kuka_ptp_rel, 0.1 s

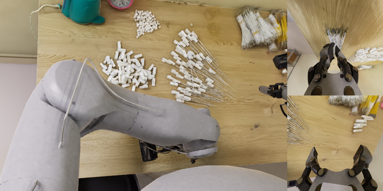R joints -98 -57 113 -109 -70 -20 68, 367 -496 114, 49 -19 -85, 18 -93 31, 121. L joints 17 -98 23 -85 -160 -19 58, 210 -138 39, 3 -17 -98, 99 14 0, 0. Camera 152 201 857, 22 -29 -93, -7 -96 28

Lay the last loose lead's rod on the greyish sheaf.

L: PTP_REL {A1 0.62, A2 0.03, A3 0.41, A4 0.75, A5 0.19, A6 0.24, A7 -0.64}
L: GRIP(0.0)
